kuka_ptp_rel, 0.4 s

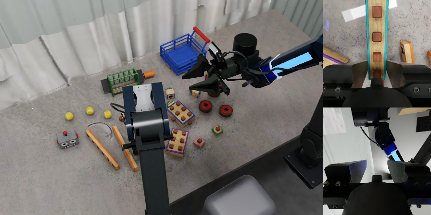R joints 13 95 39 51 -69 0, 315 -17 333, 13 99 -2, -99 13 11, 45. L joints -21 122 63 -29 0 -5, 309 130 48, -2 -1 -100, 29 96 -2, 31. Camera -169 354 1037, 51 -29 -81, -51 -86 -1

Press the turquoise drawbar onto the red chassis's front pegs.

R: GRIP(45.2)
L: PTP_REL {A1 -0.01, A2 -0.11, A3 -0.01, A4 -0.08, A5 -0.01, A6 -0.04}
L: GRIP(0.0)
